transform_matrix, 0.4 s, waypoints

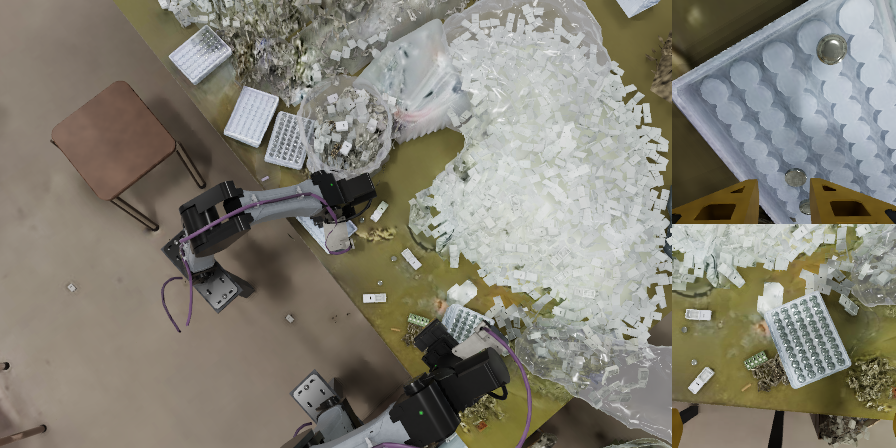R 276 -272 321, 51 1 -86, 1 -100 -1, 93. L 318 107 31, 6 -2 -100, -87 48 -6, 19. Camera 136 -95 1357, 13 14 -98, 73 -69 0
right matrix: 0.860 0.007 0.510 0.276 0.002 -1.000 0.011 -0.272 0.510 -0.009 -0.860 0.321; gripper: 0.093
left matrix: -0.484 -0.873 0.059 0.318 -0.875 0.484 -0.018 0.107 -0.013 -0.061 -0.998 0.031; gripper: 0.019

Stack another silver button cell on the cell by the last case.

right matrix: 0.860 0.008 0.510 0.276 0.002 -1.000 0.012 -0.272 0.510 -0.009 -0.860 0.321
left matrix: -0.475 -0.877 0.072 0.319 -0.880 0.475 -0.019 0.113 -0.018 -0.072 -0.997 0.037; gripper: 0.018
